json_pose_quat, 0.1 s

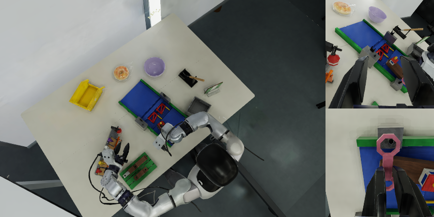R 257 39 76, -2 2 -100, 98 18 -2, 11. L 332 240 226, 55 -78 -29, -66 -62 41, 40. Camera 117 177 1215, 24 -18 -95, -61 -79 0
{"right": {"position": [0.257, 0.039, 0.076], "rotation": [0.016, -0.641, -0.768, -0.001], "gripper": 0.011}, "left": {"position": [0.332, 0.240, 0.226], "rotation": [0.384, 0.778, -0.201, 0.455], "gripper": 0.040}}

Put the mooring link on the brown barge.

{"right": {"position": [0.260, 0.042, 0.078], "rotation": [0.012, -0.637, -0.771, -0.009], "gripper": 0.000}}
